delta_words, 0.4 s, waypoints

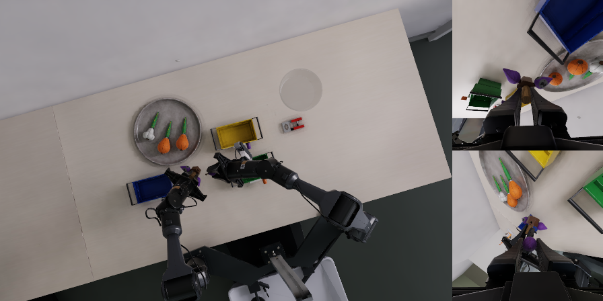R -42 1322 -24, -80 60 -7, 50 59 -63, 26. L -118 1372 -39, 25 87 42, -81 -5 59, 15. Camera 1481, 0 100 4, 100 0 0

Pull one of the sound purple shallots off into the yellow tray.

R left 3 up 20 away 43 tipaway 29 ccw 18 tipright 5 close 6 L left 18 up 30 away 77 tipaway 3 ccw 20 tipright 24 close 15
